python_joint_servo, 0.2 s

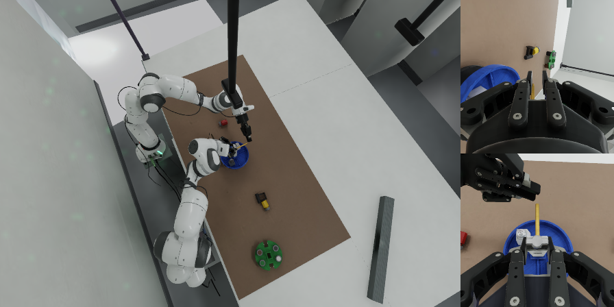R joints 3 2 49 -116 -47 134 79, 474 46 251, 63 1 -77, 3 -100 1, 31. L joints 12 18 -34 -107 -64 119 20, 587 59 222, -6 -90 -43, 5 -44 90, 19. Camera 273 -331 1453, 13 28 -95, 91 -42 0
right.servo_j([0.048, 0.032, 0.853, -2.021, -0.818, 2.332, 1.376])
right.gripper.move(0.031)
left.servo_j([0.215, 0.308, -0.589, -1.861, -1.116, 2.069, 0.346])
left.gripper.move(0.019)

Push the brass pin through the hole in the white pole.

right.servo_j([0.049, 0.035, 0.854, -2.023, -0.821, 2.332, 1.383])
right.gripper.move(0.000)
left.servo_j([0.195, 0.333, -0.575, -1.835, -1.075, 2.066, 0.323])
left.gripper.move(0.000)
